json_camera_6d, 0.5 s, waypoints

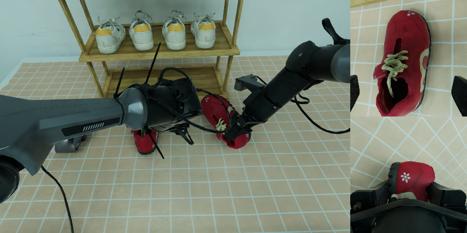R 160 37 530, -42 62 66, -69 26 -68, 62. L -58 20 539, -31 20 93, 95 16 28, 96. Camera 496, -2 -68 -73
{"right": {"position": [0.160, 0.037, 0.530], "rotation": [0.591, 0.740, -0.321, -0.689, 0.256, -0.677], "gripper": 0.062}, "left": {"position": [-0.058, 0.020, 0.539], "rotation": [0.097, -0.966, 0.239, 0.946, 0.164, 0.278], "gripper": 0.096}}

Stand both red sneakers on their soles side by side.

{"right": {"position": [0.111, 0.034, 0.532], "rotation": [0.428, 0.801, -0.418, -0.756, 0.063, -0.651], "gripper": 0.022}, "left": {"position": [-0.091, 0.052, 0.516], "rotation": [-0.006, -0.961, 0.277, 0.963, -0.080, -0.258], "gripper": 0.096}}
